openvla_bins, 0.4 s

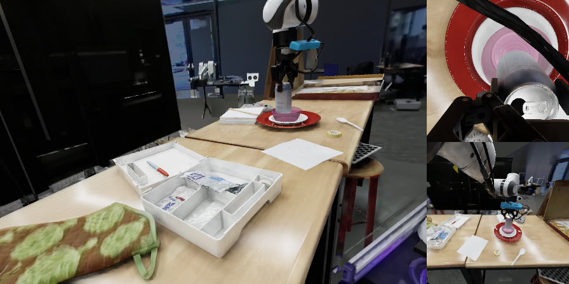R 293 -217 911, 12 93 35, -80 30 -52, 65. Camera 286, -10 -93 -35

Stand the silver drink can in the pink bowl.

130 138 132 128 128 127 69
